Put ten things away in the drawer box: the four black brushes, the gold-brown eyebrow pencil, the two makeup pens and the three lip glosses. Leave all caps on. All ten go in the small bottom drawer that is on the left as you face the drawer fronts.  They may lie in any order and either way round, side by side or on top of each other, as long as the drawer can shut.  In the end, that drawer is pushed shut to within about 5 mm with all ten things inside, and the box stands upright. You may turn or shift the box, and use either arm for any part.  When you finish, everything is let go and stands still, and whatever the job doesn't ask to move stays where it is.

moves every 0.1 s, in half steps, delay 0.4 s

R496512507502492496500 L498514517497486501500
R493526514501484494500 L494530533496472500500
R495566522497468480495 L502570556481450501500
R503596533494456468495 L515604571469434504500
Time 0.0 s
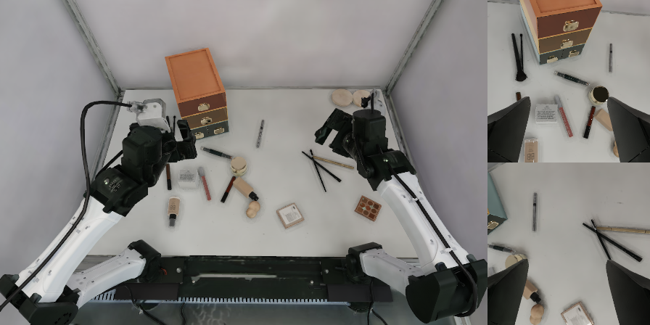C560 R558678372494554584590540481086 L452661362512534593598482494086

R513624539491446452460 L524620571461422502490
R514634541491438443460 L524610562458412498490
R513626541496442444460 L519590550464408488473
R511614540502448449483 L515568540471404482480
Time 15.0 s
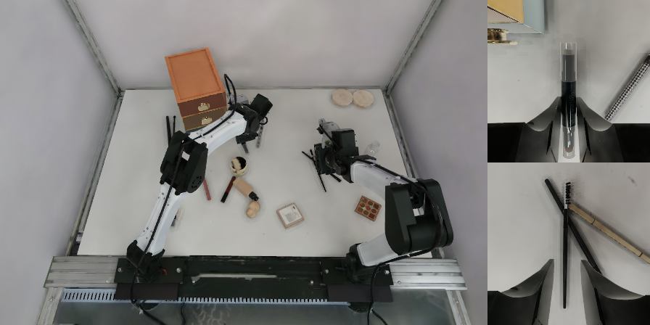C560 R561727376485576563597500523029 L494730409480581555594501533015

L520482508503504490490
L520482508503504490490
L519482510503504490490
L519482508503504490490
L517484507502504492490
L517486507502504492490
L517486507502504492490
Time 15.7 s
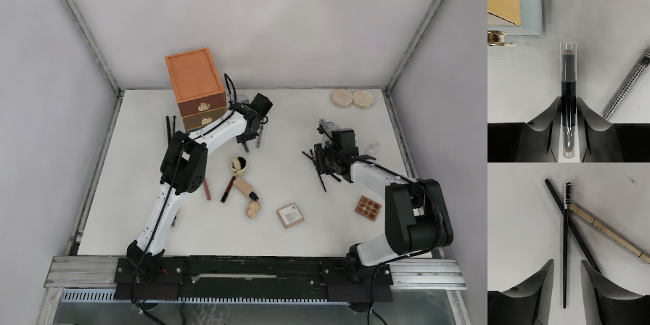C560 R561727376485576563597500523029 L494730409480581555595501533015

L517486507502504492490
L517484507502504492490
L517484507502504492490
L515486506504504493490
L512490502503504495490
L510490503503504495490
L510490503503504495490
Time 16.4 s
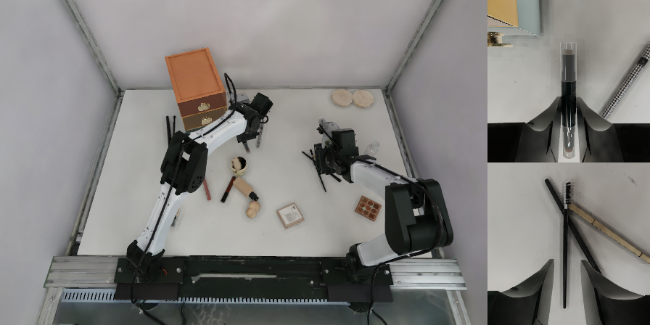C560 R561727376485576563597500523029 L495729410482581555595499532015

L511490501503504495490
L511490501503504495490
L511490501501504494490
L511490501501504494490
L511490501503504495490
L508490502
L508490502
L508490502
L509492500
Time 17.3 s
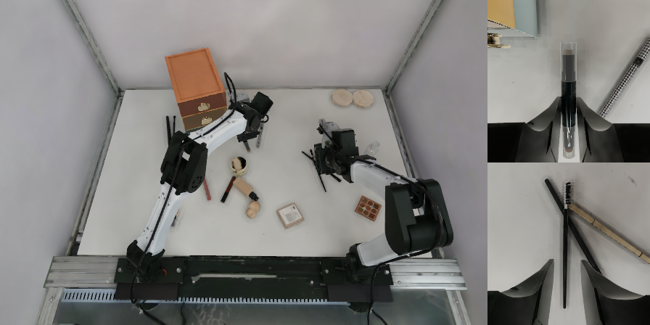C560 R561727376485576563597500523029 L495729410482581555595499532015

L509490500
L507492499
L507492499
L504506502500502500490
L498522504496498503490
L501534507
L503540508496500503490
L501530507
L503514511500500500490
L505502512501500498517
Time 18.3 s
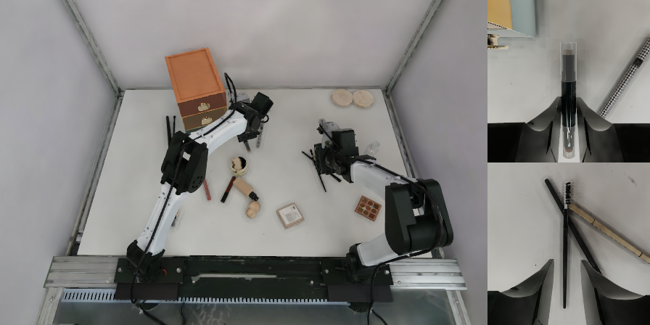C560 R561727376485576563597500523029 L496732411482582555595500532016

L506502510501500498517
L503502504500500500516
hold
hold
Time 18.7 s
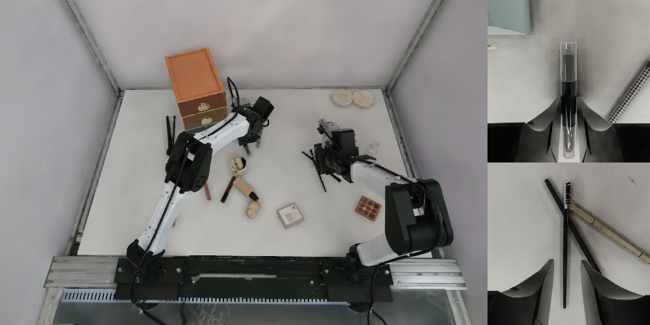C560 R561727376485576563597500523029 L496736411481582554595502532016

hold
hold
L496480495
L491462491496498503500
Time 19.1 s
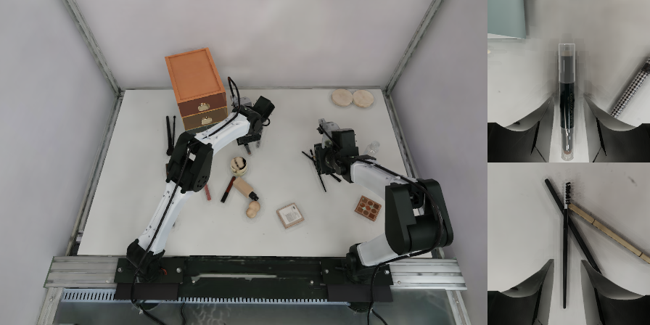C560 R561727376485576563597500523029 L496736411481582554595501532032

L506430467501498498500
L524402447507498495500
L529388407513498489500
L537364370521500482500
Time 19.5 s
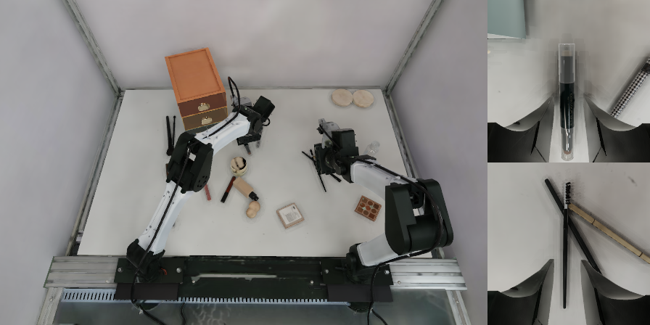C560 R561727376485576563597500523029 L496736411480582553595502532032

L516360359526502477500
L493366376531500471500
L452402402531498471500
L424438417527496474500
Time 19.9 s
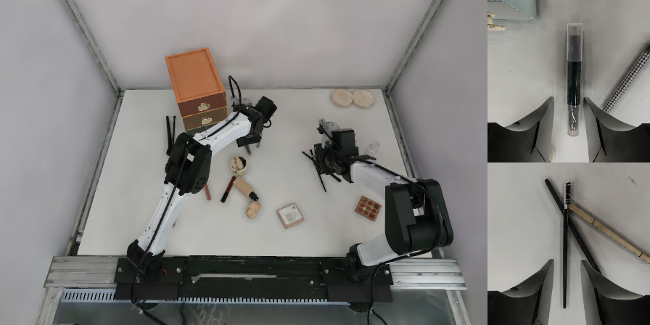C560 R561727376485576563597500523029 L497729399479584551595504532032

L401478421523496478505
L393496423522496480505
L392516430520498483500
L394528435516498486500
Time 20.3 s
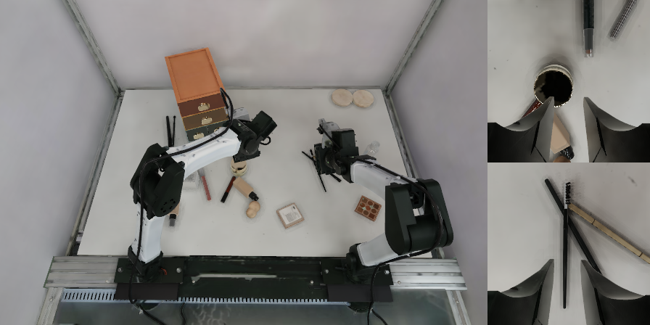C560 R561727376485576563597500523029 L491714378488580558596493529032

L421536449512500490500
L446542456508500493500
L478542477501502498500
L491544486495502504500
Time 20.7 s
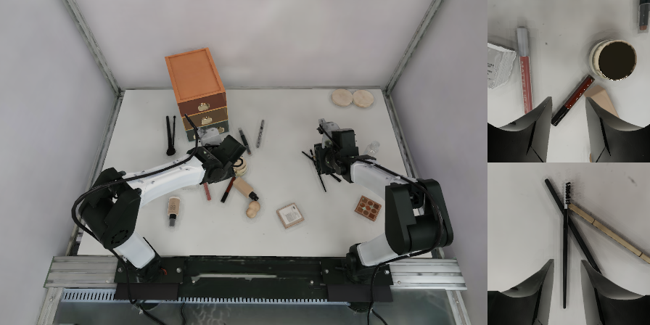C560 R561727376485576563597500523029 L471718363490578562594488530036

L499528497
L501520498
L503508499
L504502500505502496500
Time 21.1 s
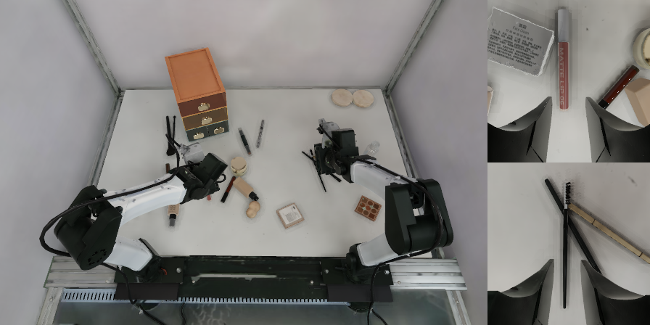C560 R561727376485576563597500523029 L464725357489578561594489531036

hold
hold
hold
L499504497
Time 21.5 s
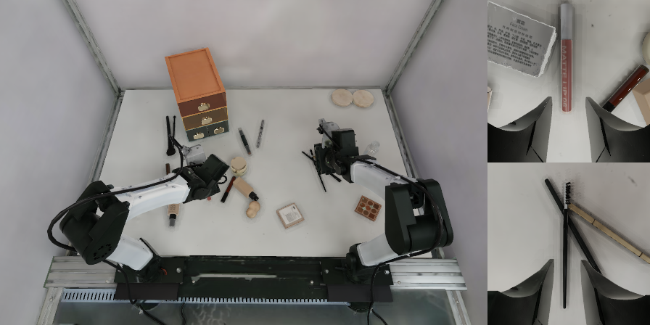C560 R561727376485576563597500523029 L463727357487579560595492532036

L497504496
L497500496
L500496500
L502492501
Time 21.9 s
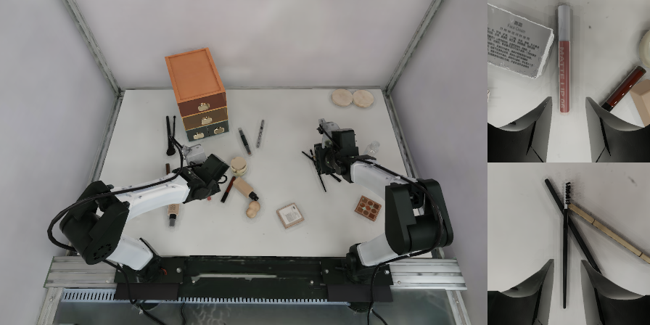C560 R561727376485576563597500523029 L464727357488579560594490531036

L502492501
L500494500
L500494500
R495514504496498498500 L502508501496502503500
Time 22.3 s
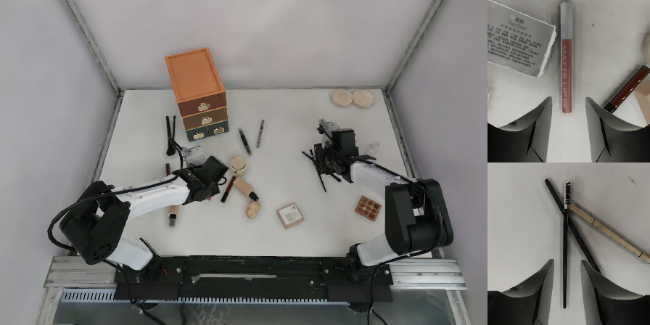C560 R561727376485576563597500523029 L463728357488579560594491531036

R494528508492498498500 L504522502492500507500
R492538511489498499500 L505530503491500509500
R491536513489498499500 L507532504490500511500
R491526513494498499500 L511518508495500506500
R492518511496498500500 L515508515496500503500
R493514510 L515502515
R494512508498498499500 L513502514500500500500
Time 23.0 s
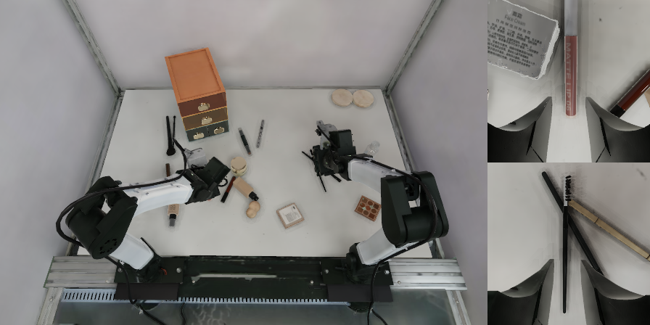C560 R561733376486580558597501523029 L462734355484581556595498531036

R492512507498498499500 L513498514500500500464
R492510507 L512496511501500498464
R495506506498498499472 L511496510500500500477
R495506502498498499472 L508496506500500500488
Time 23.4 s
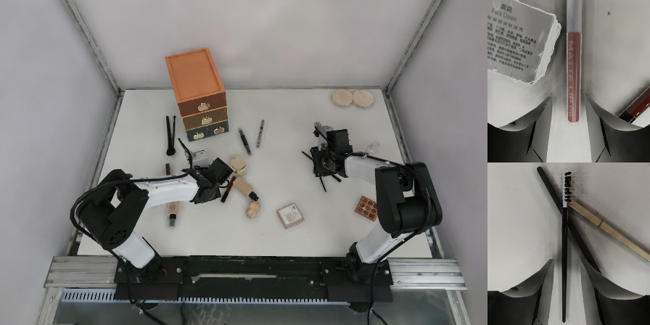C560 R561736377486582555597501523029 L462736356482582554595501531036

R496506500497498501483 L508496506500500500488
R494506495 L508496506500500500488
R496506495 L508496506
R491506495 L508496506
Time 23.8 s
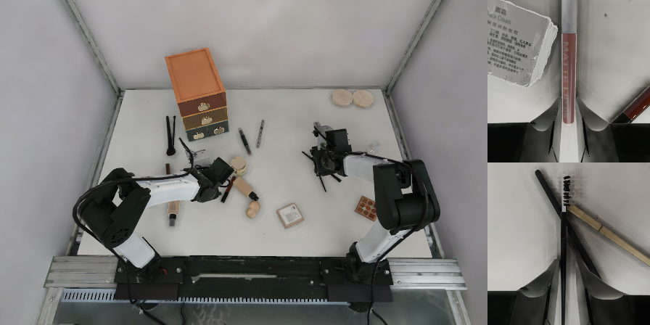C560 R561737378486582556597501523004 L463736356482582554595500531013

R493506496 L506496505
R493506496 L505496503
R494506495 L513494505496498503490
R494506495 L525490509495498506490
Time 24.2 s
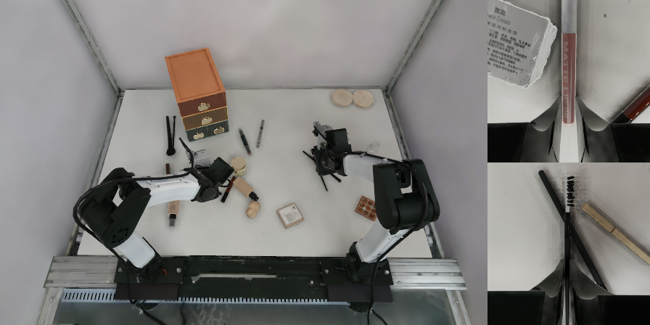C560 R561737378486582556597501523004 L463736357482582554595500531013

R496492486492500498497 L543462491495498502490
R499476477488500498497 L549434467497496496490
R466444480494502499497 L531406415506494485490
R432414487502504501497 L509386380511492474490
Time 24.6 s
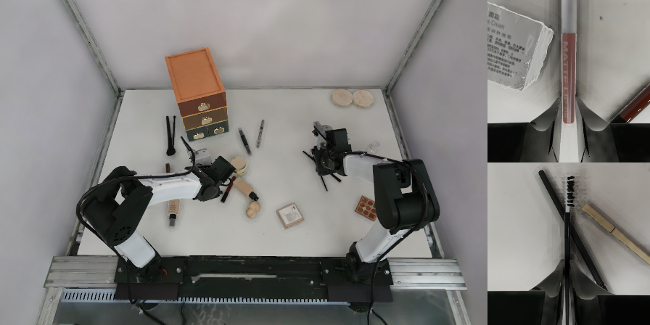C560 R561737378486582556597501523004 L465736358481583553595501532013

R377402494515502506497 L495400359518492466490
R338406498522500509497 L486434355519490465490
R335436492521502511497 L477516389508490480490
R343460489517506511497 L476572426501490494490
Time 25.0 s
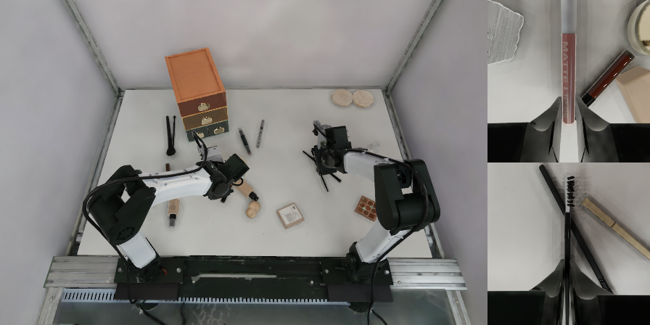C560 R558733377487584553597501523004 L475725351488583555596494529013

R377490494511508510497 L467584469496488512490
R398516501507508508497 L474568489495490518490
R444538500499510502497 L489534499501494512490
R476544499496508495497 L490516502503496506490
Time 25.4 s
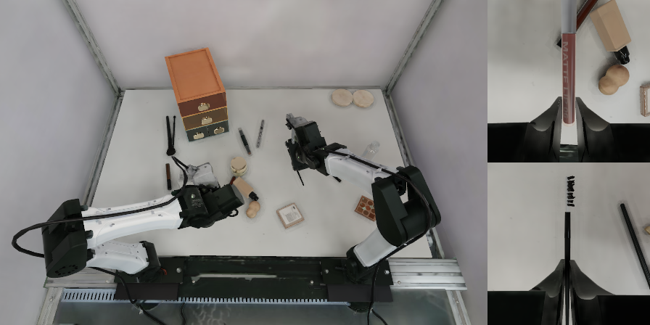C560 R531721375478577560595503531004 L476719331504580560594476526013

R493524505497508496497 L494502503
R495504509503506499497 L492500503
R493492510504506500497 L492500503
R493488510506504501497 L490500502
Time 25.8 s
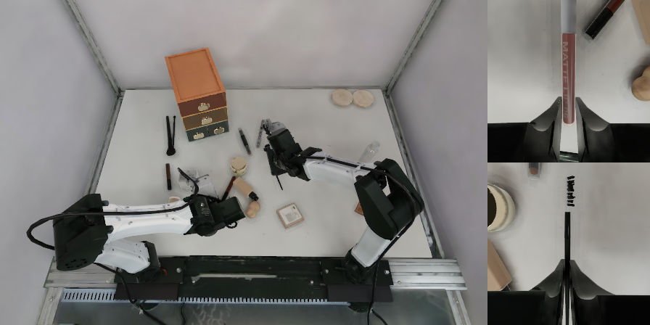C560 R519727373477578558595504531004 L474727330495582557594485530013

R494490508504504500497 L490500502
R495492506 L490500502
R495492504 L490500502
R495494504 L490500502
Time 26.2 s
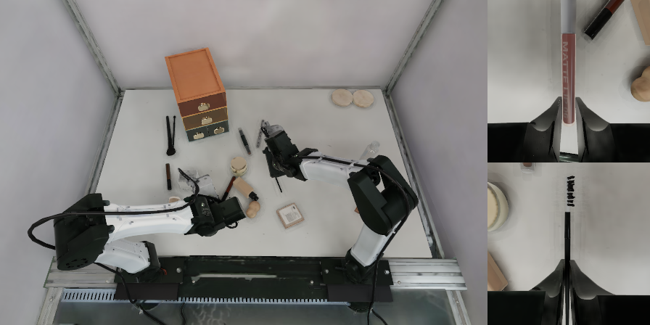C560 R519728374478579558595504530004 L474727330496582557594484530013

R496496503 L491500500
R496496503 L491502500
R496496503 L492502498
R496496503 L494502499
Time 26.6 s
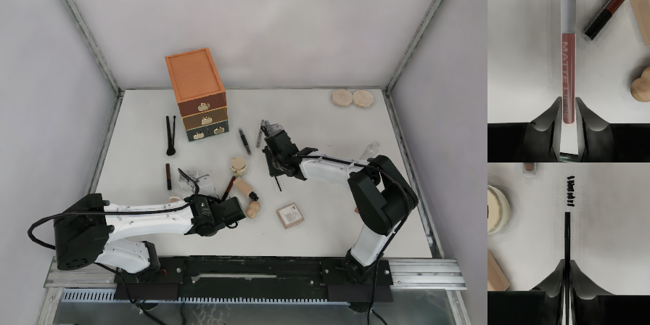C560 R519728374478578558595504530004 L474727330495581558594484530013

R496496503 L494502499
R496496503 L495502497
L495502497
L495500497
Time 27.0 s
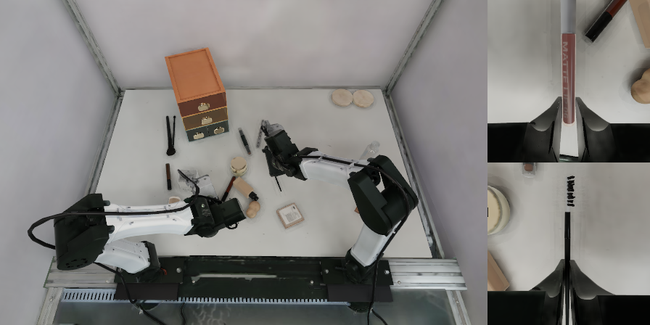C560 R519728374479578559596504529004 L474727330495581559594484530013

L495500497
R501504498 L495500497
R501504498 L494502499
L494502499
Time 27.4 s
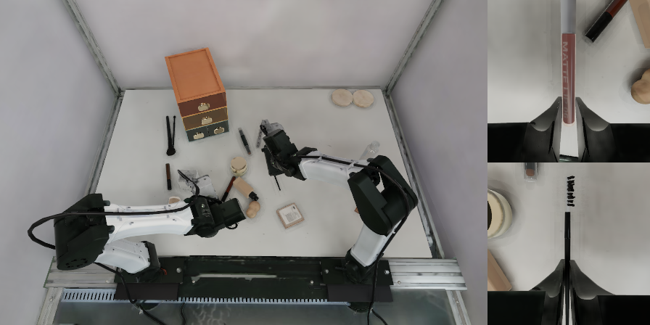C560 R518727375479577560596504529004 L474727330495581559594484530013

L494502499
L496500500
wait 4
R500514500496500498497 L498514499496500507490
R498528504494500495497 L502526501495500513490
R499542506492500494497 L499540502492500520490
R498546508490500493497 L502548501490500524490
R498536508494500495497 L507534504492500519490
R497524510496500495497 L515522506496500512490
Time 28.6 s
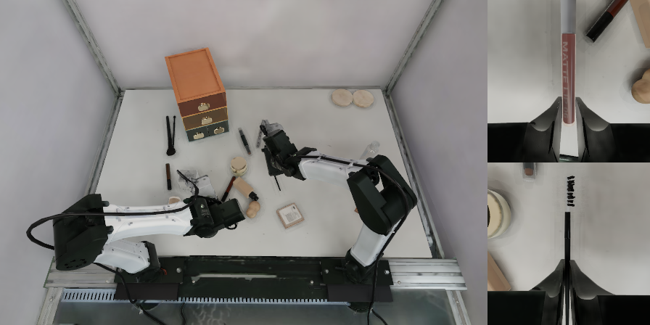C560 R518729375480578559596503528004 L473728330494581558594486530013

R497508510498500499517 L519506508498500504517
R497498510502500501517 L519498508500500500517
R500498504502500501516 L519494508501500498516
R501496503 L519494508
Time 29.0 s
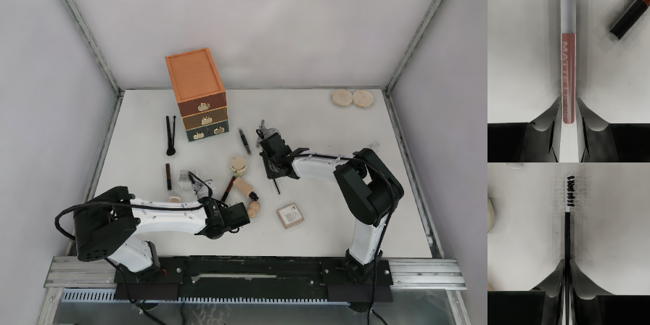C560 R518737375484583554596500528004 L470736329482582554595500531013

R503498504 L517494507
R503498504 L517496507
R501498503 L515496506
R504498502 L515496506
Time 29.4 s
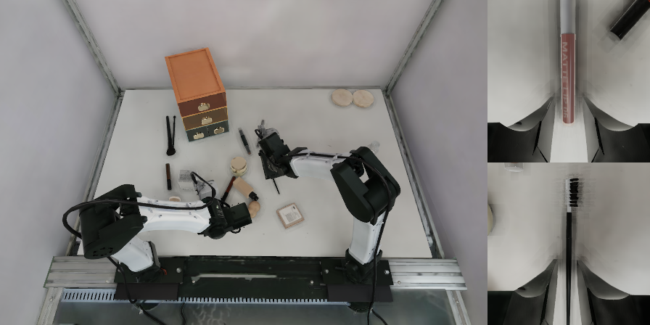C560 R518737375484582554596500528021 L471736329482582554595501531029

R504498502 L515496506
L515496506
R504498502 L515496506
R505484494496498498500 L497478501496500507500
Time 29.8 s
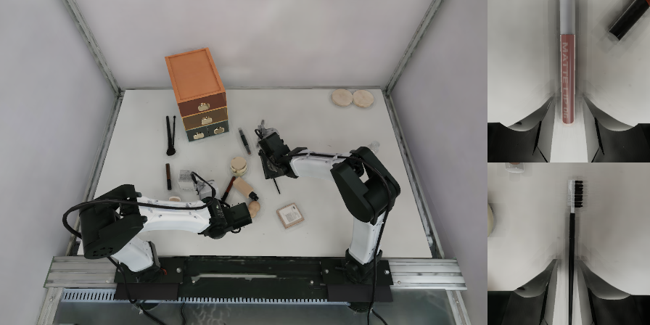C560 R518737376483582554596501528021 L471736329482582554595500531029

R509468487493498496500 L476462494494500515500
R523436490495488497500 L468416497500500518500
R536402496500476500500 L461380502508500520500
R574394505511456506500 L479344541524502510500
R611400518519442508500 L490332574536504505500
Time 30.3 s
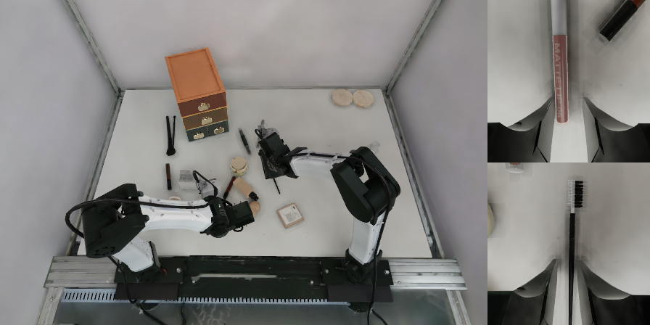C560 R518737375484583554596500528021 L473734330482582554595500531030

R645434516520434504508 L485370619543502504506
R656470501520426497508 L475410654546500506506
R641494498516430495506 L464460658544500512514
R625500498518436496500 L474484647542502511510
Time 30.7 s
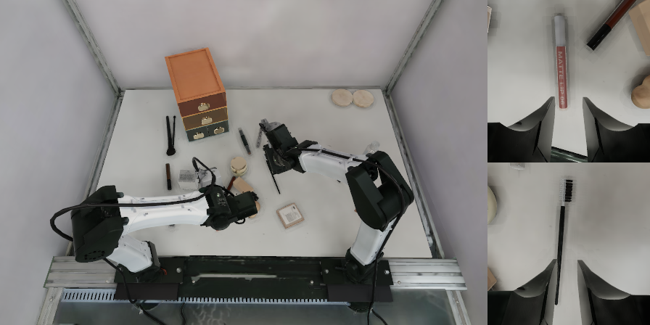C560 R527723378477580555592500539021 L475714335483577562595497530030

R596512498515452497500 L480506623537506511515
R573526494510464498500 L481518610533506511509
R533540485500474500500 L483526604531506510511
R507546486492480503500 L483526602531504510506
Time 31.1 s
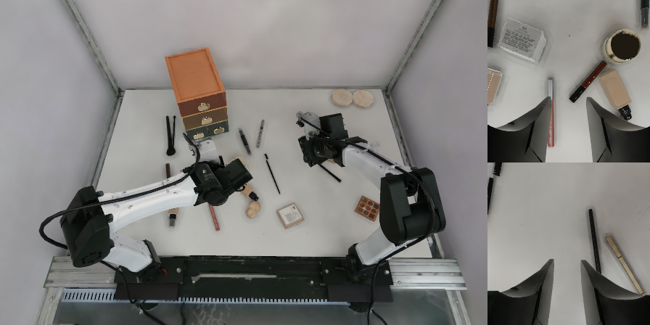C560 R556721382468577555582494556029 L470704357478562575594493533045

R492540485491486504500 L485526596530504507506
R488528485492488507500 L486524595531504505500
R489510487496492507500 L485526594529504504500
R489506487498492508500 L483528593528504503500
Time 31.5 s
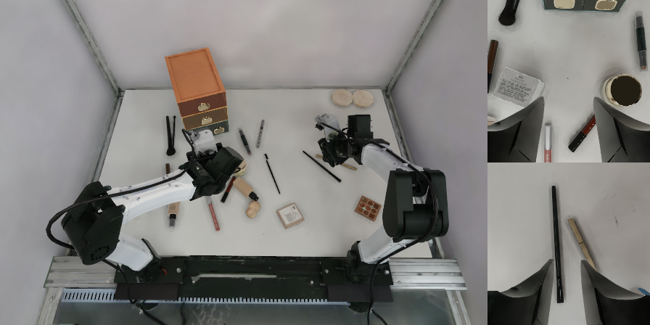C560 R567724382466577554576489564029 L466709372476551583595494531058

R489506487496492507500 L482534590522506505500
R489506487498492508500 L483538584519508503500
R489506487498492508500 L483542579512510504500
R489506487498492508500 L485544576505510503500
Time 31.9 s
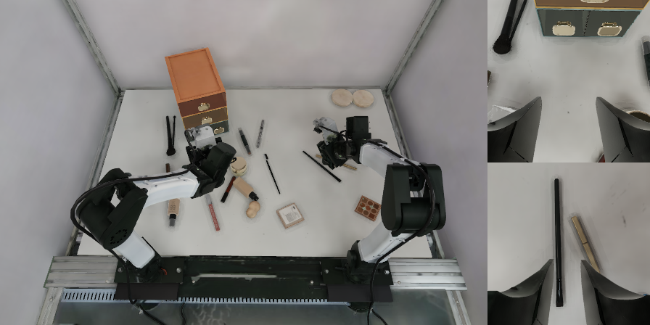C560 R567727382465578552575490565029 L463716385473541587595496531060

R489506487496494507500 L486532565504510502500
R490506488496494507500 L493512560504508497500
R490506488496494507500 L505488546508508493500
R492506489496494507500 L514480534508508493500
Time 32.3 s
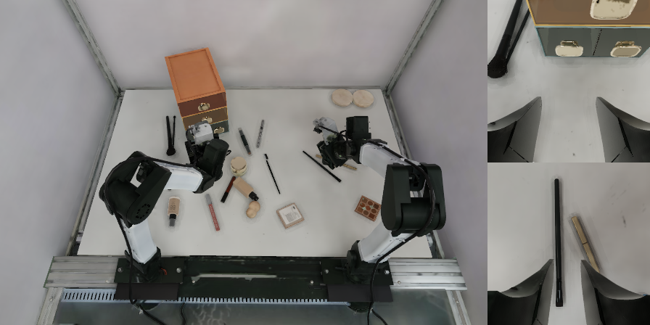C560 R567727382465578552575490565029 L457726395469537588594502533060

R493506487496496507500 L515484524508510493500
R495506488497496505500 L514488516505510494500
R495506488497496505500 L512490515505508494500
R495506488497496505500 L510492515504508493500
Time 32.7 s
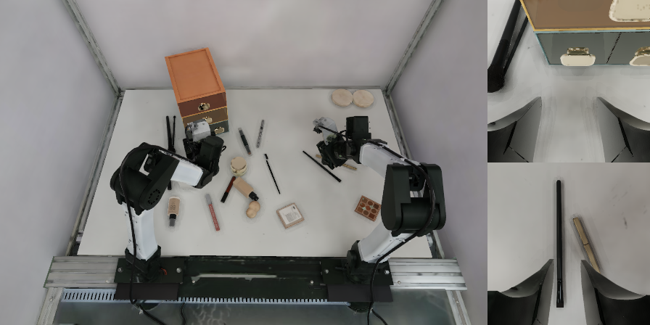C560 R566727382464578551574491566029 L454729401468537587594504533060

R495506488497496505500 L510492515505508494500
R495508488497496505500 L510492515504508493500
R495506488497496505500 L510492515505508494500
R497506489497498505500 L509492514504506493500
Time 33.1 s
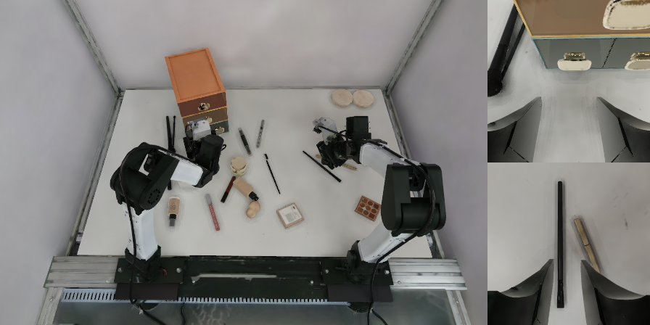C560 R566727382464578551574491566029 L455728401468537588594503533060

R497504492 L509492514504506493500
R499504493 L509492514504506493500
R497504492 L509492514504506493500
R497504494 L509492514504506493500
R497504494 L509492514504506493500
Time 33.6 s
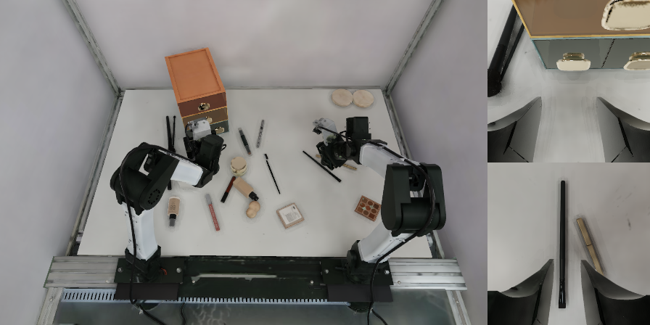C560 R566727381463578551574492567029 L455728401469537588595503532060

R497504494 L510492512505506496500
R498504495 L509492509505504496500
R497504494 L508494506504504497500
R498502495 L504496505
R498502495 L504496505
